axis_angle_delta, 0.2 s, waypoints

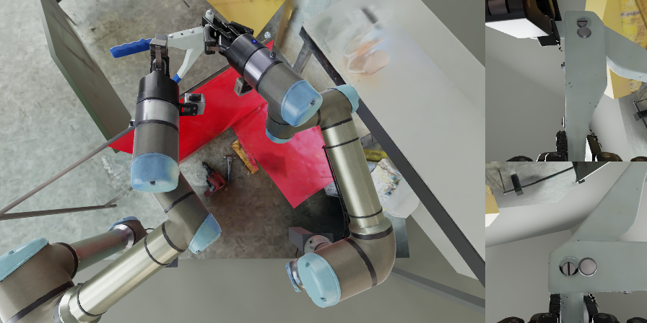R 683 79 1148, 76 62 -19, -54 77 35, 19. L 613 181 1163, 98 9 -19, -21 26 -94, 16. Camera 290 11 1568, 15 -2 -99, 0 -100 2

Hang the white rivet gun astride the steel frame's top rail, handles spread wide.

right position: 0.0 0.1 0.0; rotation: 0.00 0.75 0.66 0.4; gripper: 4.4
left position: -0.1 0.0 0.0; rotation: 0.34 0.93 0.14 0.4; gripper: 0.0
